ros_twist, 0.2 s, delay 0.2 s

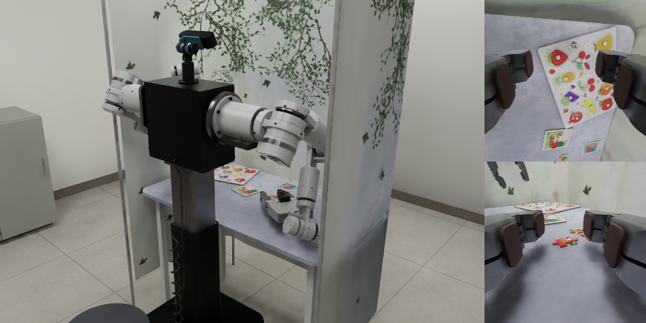R 416 -65 40, 55 83 -9, 83 -55 -5, 68. L 442 434 117, 26 0 -97, 96 -3 26, 102. Camera -1083 -1141 869, 72 60 -34, 64 -77 0

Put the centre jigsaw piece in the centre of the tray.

right_twist: {linear: {x: 0.002, y: 0.002, z: -0.089}, angular: {x: -0.04, y: -0.04, z: 0.00}}
right_gripper: {position: 0.069}
left_twist: {linear: {x: 0.000, y: 0.000, z: 0.000}, angular: {x: 0.00, y: 0.00, z: 0.00}}
left_gripper: {position: 0.102}
